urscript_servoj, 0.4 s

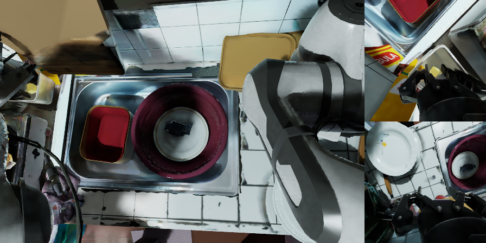R joints 18 9 -18 -121 6 121 15, 530 -287 282, -13 4 -99, 33 94 0, 89. L joints -31 54 60 -94 -52 119 -1, 654 498 192, 3 2 -100, -70 71 -1, 49. Camera 358 -130 916, 24 15 -96, 2 -99 -14
servoj([0.3131, 0.1497, -0.3083, -2.1044, 0.1055, 2.1145, 0.2666]) # right
rq_move(0) # right
servoj([-0.5367, 0.9433, 1.0425, -1.6484, -0.9118, 2.0716, -0.0225]) # left
rq_move(115) # left

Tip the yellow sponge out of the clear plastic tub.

servoj([-0.8151, 0.8145, 1.2543, -1.8751, -0.8211, 2.1552, -0.0655]) # left
rq_move(78) # left
